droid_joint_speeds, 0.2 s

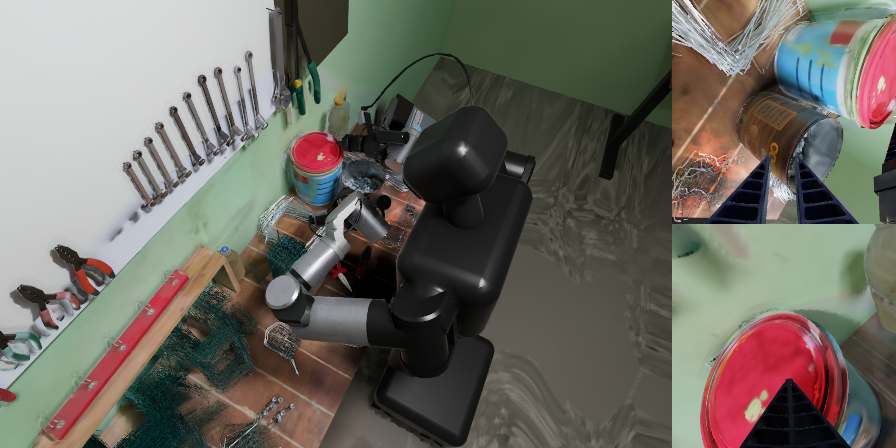R joints -6 -20 -8 -133 -6 68 -36, 473 -334 261, 89 -19 -42, -41 -75 -52, 0. L joints -74 33 -64 -126 39 79 -62, 332 -117 253, 46 -46 -76, 55 -52 65, 21. Camera 41 475 1211, 25 -46 -85, -88 -48 0

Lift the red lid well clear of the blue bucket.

[-0.85, 0.01, -0.26, 0.62, -0.21, 0.69, 0.70, 1.00, 0.61, -0.19, -0.24, 0.39, -1.56, -0.90, 0.13, 0.81]
